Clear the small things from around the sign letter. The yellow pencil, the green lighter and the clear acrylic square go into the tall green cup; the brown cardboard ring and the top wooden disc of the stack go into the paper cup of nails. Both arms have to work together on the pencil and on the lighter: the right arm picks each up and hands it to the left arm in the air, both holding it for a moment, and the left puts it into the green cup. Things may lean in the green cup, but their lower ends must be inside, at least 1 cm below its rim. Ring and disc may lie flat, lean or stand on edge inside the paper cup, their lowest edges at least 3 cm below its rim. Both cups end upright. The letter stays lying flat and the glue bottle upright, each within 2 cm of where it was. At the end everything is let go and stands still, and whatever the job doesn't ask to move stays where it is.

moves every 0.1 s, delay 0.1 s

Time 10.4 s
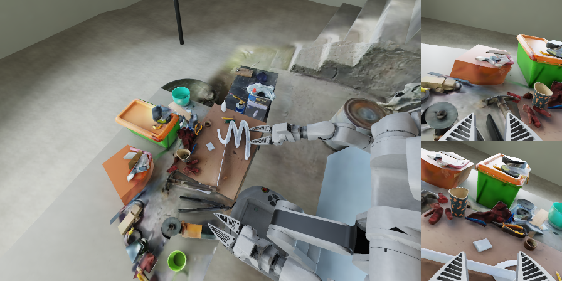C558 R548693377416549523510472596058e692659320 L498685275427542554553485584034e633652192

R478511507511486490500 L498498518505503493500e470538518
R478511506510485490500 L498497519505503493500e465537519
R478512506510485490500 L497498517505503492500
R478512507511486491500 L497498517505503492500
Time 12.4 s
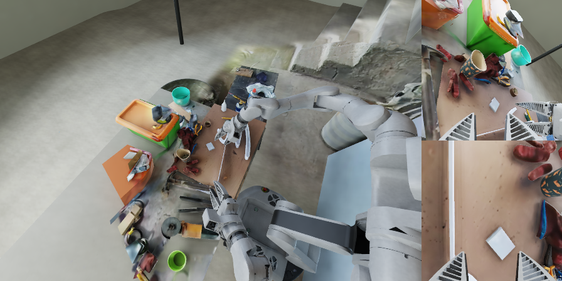C558 R511724385460592503410460519058e628654392 L499688310471550582541429558034e572664180

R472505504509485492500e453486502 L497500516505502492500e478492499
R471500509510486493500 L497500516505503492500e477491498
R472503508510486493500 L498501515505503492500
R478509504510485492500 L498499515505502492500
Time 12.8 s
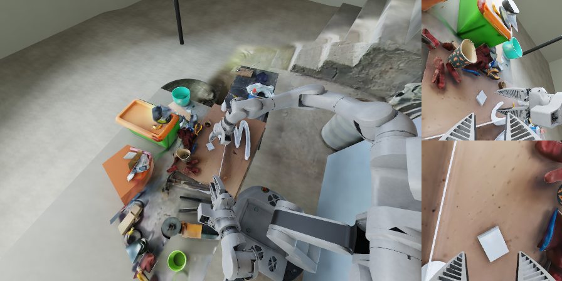C558 R503729387471595508404471496058e611651391 L499689316480547586535421551034e564662181

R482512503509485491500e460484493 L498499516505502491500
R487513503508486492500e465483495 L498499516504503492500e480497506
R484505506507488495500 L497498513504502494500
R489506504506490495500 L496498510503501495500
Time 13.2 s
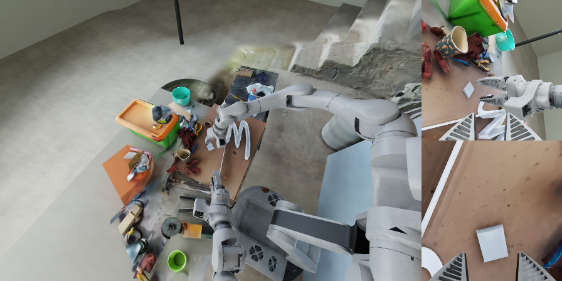C558 R500736389481597515404486474058e597647388 L499689322489544589527415545034e557662184

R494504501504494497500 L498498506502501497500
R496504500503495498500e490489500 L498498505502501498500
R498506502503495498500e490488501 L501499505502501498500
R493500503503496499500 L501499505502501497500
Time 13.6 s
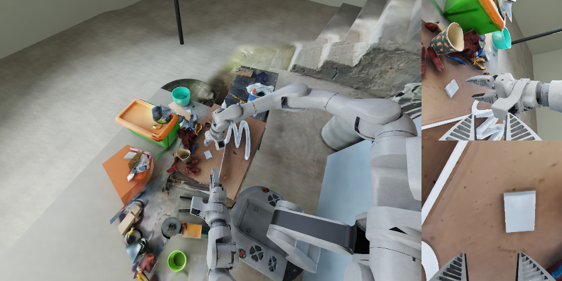C558 R499740391485597520407493464058e591645386 L498689325492542591523413542034e554662185

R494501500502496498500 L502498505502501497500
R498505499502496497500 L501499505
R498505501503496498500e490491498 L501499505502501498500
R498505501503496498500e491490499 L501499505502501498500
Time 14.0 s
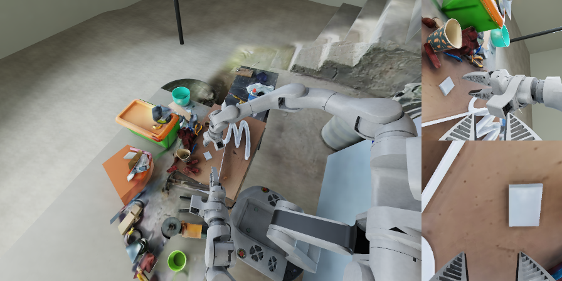C558 R498742391488597521408497460058e588643385 L499689327494541591521411541034e553663186

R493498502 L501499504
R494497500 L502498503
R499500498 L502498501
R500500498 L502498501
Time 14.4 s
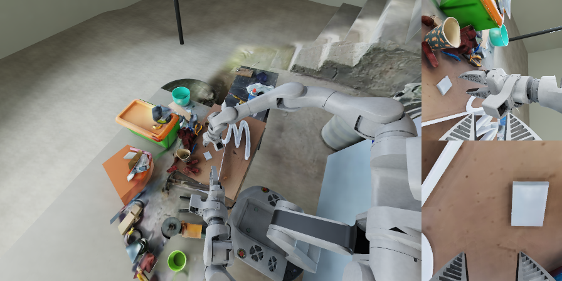C558 R497742392488596524409499458058e586641384 L498689328495540592520411540034e552663187

R500500498 L502498501
R500500498 L502499501
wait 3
R497498488
R494496478
R493497475
R494499479
